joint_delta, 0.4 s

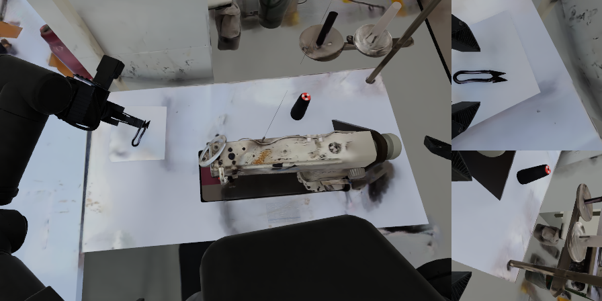R joints 25 -37 -52 -104 -13 32 72, 369 -545 185, 70 40 -59, 50 -87 1, 108. L joints -55 52 -44 -94 72 88 5, 492 313 112, 25 -13 -96, -47 -88 0, 68. Camera 140 47 814, 31 -3 -95, -9 -100 0

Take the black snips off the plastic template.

L513510407524471391474489
